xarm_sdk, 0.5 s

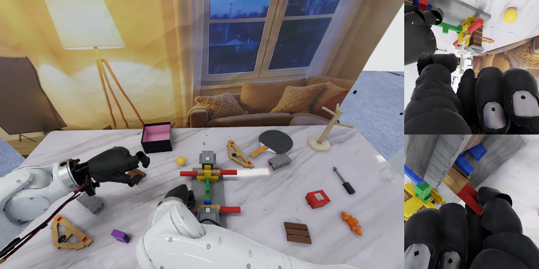R 400 54 68, 1 -26 -97, -100 2 -2, 11, tips -50 -119 188, -39 -137 194, -50 -116 104, -25 -109 113, -14 -106 107. L 452 168 198, -3 -76 -65, 86 -36 38, 20, tips -18 123 206, -7 139 204, -23 116 122, -2 109 119, 11 106 112. Camera 164 -9 619, 72 1 -69, 0 -100 -2
right.set_servo_cartesian([399.9, 54.5, 68.1, -178.8, -14.8, -91.4])
right.set_gripper_position(103)
right.move_thumb(-49.6, -118.6, 188.0)
right.move_index(-39.3, -137.2, 194.3)
right.move_middle(-49.7, -115.8, 103.6)
right.move_ring(-25.5, -108.8, 112.7)
right.move_little(-14.1, -106.5, 107.3)
left.set_servo_cartesian([451.5, 167.9, 197.8, 149.9, 41.5, 46.3])
left.set_gripper_position(179)
left.move_thumb(-18.1, 123.5, 206.1)
left.move_index(-6.6, 139.0, 204.3)
left.move_middle(-23.3, 116.1, 121.6)
left.move_ring(-2.4, 109.4, 119.2)
left.move_little(11.3, 106.2, 111.6)

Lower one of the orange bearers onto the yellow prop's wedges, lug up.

right.set_servo_cartesian([399.9, 54.3, 67.0, -179.2, -14.7, -91.3])
right.set_gripper_position(204)
right.move_thumb(-52.8, -115.4, 189.1)
right.move_index(-42.0, -142.6, 197.8)
right.move_little(-14.1, -106.4, 107.4)
left.set_servo_cartesian([451.5, 167.8, 197.8, 149.9, 41.5, 46.4])
left.set_gripper_position(201)
left.move_thumb(-17.8, 123.5, 206.0)
left.move_index(-6.5, 138.5, 203.9)
left.move_little(11.2, 106.3, 111.5)
